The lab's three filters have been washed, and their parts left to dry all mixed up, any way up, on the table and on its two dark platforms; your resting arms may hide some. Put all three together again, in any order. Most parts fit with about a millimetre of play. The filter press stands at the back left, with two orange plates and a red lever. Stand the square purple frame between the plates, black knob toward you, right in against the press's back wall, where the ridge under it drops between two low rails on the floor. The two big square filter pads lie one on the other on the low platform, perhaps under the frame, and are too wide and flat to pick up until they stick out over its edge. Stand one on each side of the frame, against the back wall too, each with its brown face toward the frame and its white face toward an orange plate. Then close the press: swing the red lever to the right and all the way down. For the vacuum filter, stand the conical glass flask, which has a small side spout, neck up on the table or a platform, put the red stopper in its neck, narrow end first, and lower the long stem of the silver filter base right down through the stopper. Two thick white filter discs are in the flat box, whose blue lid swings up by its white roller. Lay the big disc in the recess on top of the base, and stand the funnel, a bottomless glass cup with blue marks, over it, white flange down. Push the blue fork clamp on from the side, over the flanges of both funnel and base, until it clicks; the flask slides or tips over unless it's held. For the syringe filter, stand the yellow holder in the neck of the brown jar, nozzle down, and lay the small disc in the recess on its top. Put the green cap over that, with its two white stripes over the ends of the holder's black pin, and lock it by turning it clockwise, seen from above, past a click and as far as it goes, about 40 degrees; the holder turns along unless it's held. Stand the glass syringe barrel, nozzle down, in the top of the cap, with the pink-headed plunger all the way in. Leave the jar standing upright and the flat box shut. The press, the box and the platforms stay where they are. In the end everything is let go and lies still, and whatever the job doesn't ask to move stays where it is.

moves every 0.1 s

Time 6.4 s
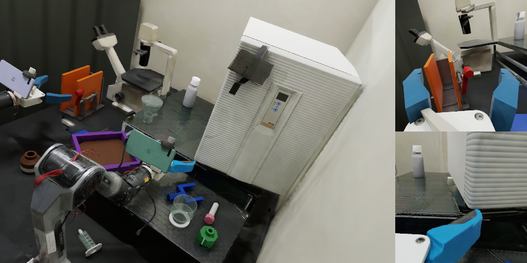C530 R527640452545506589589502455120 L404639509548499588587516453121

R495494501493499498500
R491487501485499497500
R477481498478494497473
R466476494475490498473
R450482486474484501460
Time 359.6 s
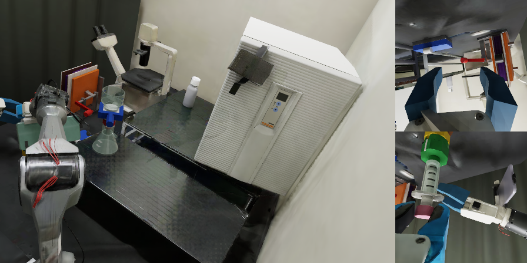C530 R407635447455564562419498442024 L385659479566540564436485575060

R499507501
R499506500
R499505500
R500505500
R500505499
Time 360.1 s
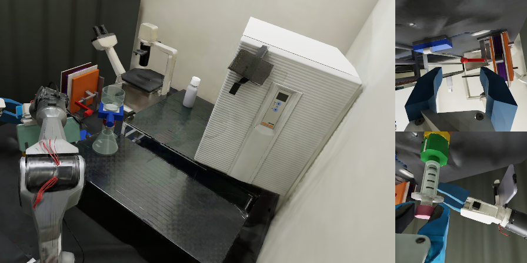C530 R407635447454563563419499442024 L385659479566540564436485575060

R500506499
R500506500
R500505500
R500505499
R500505499
R500505499
R500504499
R500504499
R500504499
R500504499
R500504499
R500503499
R500503499
R500503500
R500503500
R500503499
R500503500
R500503500
R500502500
R500502500
R500502500
R500502500
R500500499
R500498498
R500498498
R500498498
R500498498499500500516
R500498498499500500516
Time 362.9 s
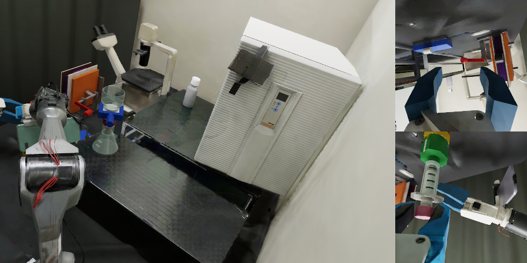C530 R407637447454564561419498442032 L385659479566540564436485575060

R500498498499500500513
R501488501
R500487502503500501500
R500488502
R500489502
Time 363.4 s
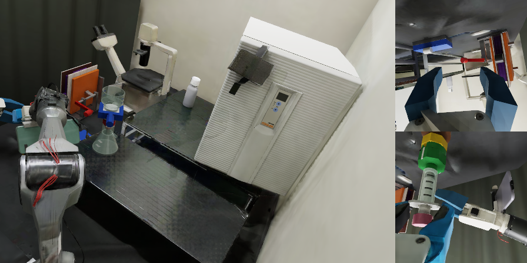C530 R407638446454566560419497441039 L385659479566540564436485575060

R500489502503501501500
R500491502
R503489498
R505488494
R509483486
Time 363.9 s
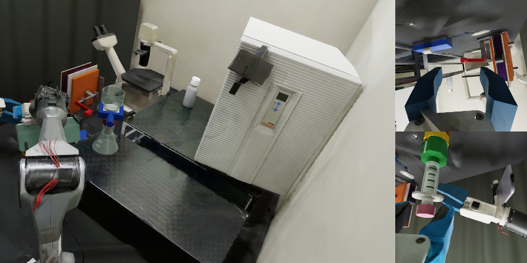C530 R408634445454564562418498442039 L385659479566540564436485575060

R514481480
R517475477
R518471476
R516472479
R514476482
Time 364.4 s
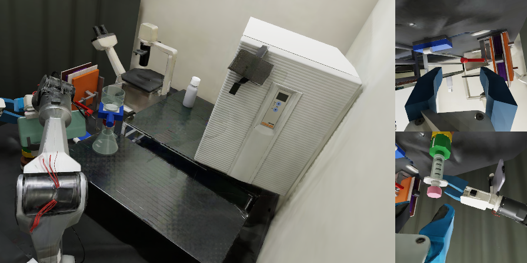C530 R414621436454563563419498442039 L385659479566540564436485575060

R511483486
R509488488
R506494493
R504499496
R502502499
